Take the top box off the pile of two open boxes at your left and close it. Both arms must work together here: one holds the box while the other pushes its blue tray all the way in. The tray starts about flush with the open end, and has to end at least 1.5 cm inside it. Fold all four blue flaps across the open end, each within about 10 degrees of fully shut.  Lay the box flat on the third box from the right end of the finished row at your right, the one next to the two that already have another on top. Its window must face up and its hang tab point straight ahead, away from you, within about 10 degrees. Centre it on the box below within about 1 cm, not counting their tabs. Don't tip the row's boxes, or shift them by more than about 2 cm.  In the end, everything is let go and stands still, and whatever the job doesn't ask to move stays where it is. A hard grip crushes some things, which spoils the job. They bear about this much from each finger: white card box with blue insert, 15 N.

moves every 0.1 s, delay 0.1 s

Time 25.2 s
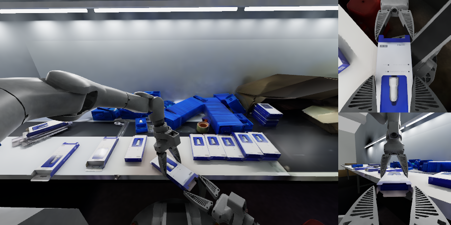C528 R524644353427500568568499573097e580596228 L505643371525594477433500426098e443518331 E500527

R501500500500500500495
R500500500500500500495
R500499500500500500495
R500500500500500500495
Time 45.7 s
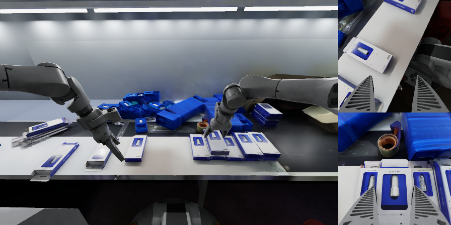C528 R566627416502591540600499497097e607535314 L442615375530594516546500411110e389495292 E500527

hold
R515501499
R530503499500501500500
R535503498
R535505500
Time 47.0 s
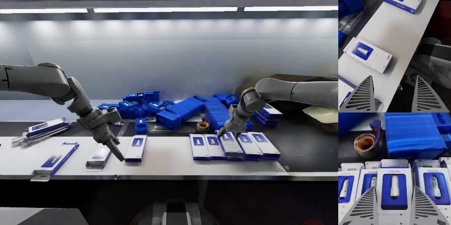C528 R587632418501591541600500496097e611536310 L442615375530594516546500411110e389495292 E500527

R506508500
R507508500
R507508500
R505508499
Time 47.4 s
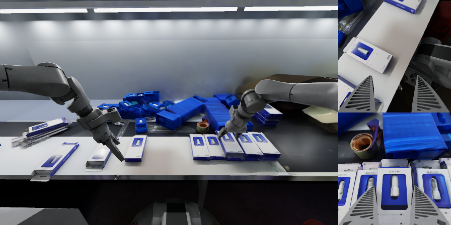C528 R588634420501591541600500496097e610537311 L442615375530594516546500411110e389495292 E500527

R504507499
R503505499
R503504498
R503504497
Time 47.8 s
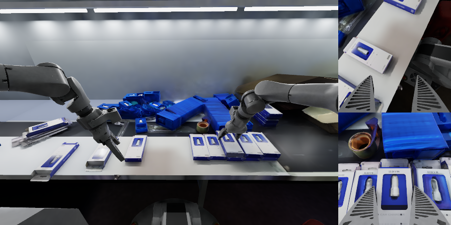C528 R589635420501591541600500496097e609537311 L442615375530594516546500411110e389495292 E500527

R503504497
R503503497
R501502498
R501502498
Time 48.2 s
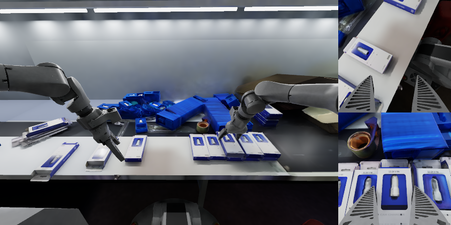C528 R589636420502591541600500496097e609537311 L442615375530594516546500411110e389495292 E500527

R501502499
R500501499
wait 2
R500501499500500500514
R500501499500500500506
hold
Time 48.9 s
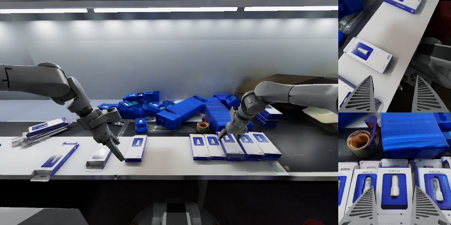C528 R590636419502591541600499497103e609538311 L442615375530594516546500411110e389495292 E500527

hold
hold
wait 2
R500488501
R500477501
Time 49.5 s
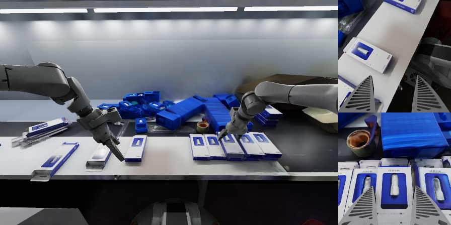C528 R590636419502591540600499497103e610537311 L442615375530594516546500411110e389495292 E500527

R498464498
R497457495
R497466490
R497479488
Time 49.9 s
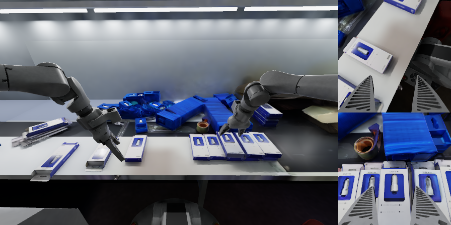C528 R589624416502592540600499496103e613533309 L442615375530594516546500411110e389495292 E500527

R497488488
R497489492
R498490494
R498492496
